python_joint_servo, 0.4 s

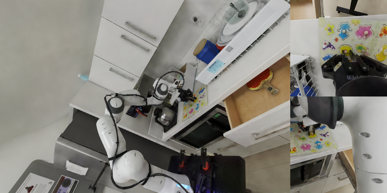R joints 20 43 -12 -101 -2 139 -4, 630 70 23, -6 -16 -98, -26 95 -14, 26. Camera -26 -774 567, 49 86 -16, 31 -34 -89
arm.servo_j([0.343, 0.750, -0.214, -1.769, -0.037, 2.434, -0.073])
arm.gripper.move(0.026)

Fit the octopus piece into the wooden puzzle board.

arm.servo_j([0.347, 0.699, -0.221, -1.780, -0.044, 2.395, -0.078])
